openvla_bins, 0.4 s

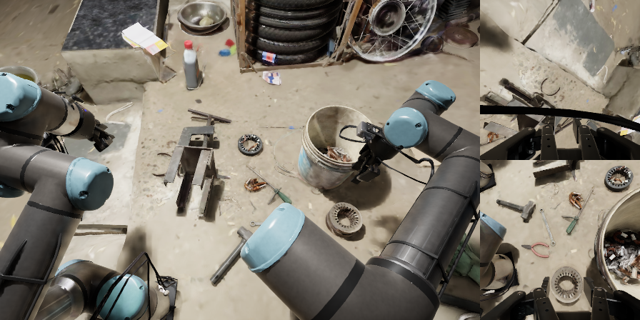R 359 43 815, -25 61 75, 31 -68 66, 54. L -365 -73 714, 0 8 100, -61 -79 6, 30. Camera 989, 1 -56 -83

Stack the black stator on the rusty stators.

115 120 122 129 126 127 158 128 128 128 128 128 128 86
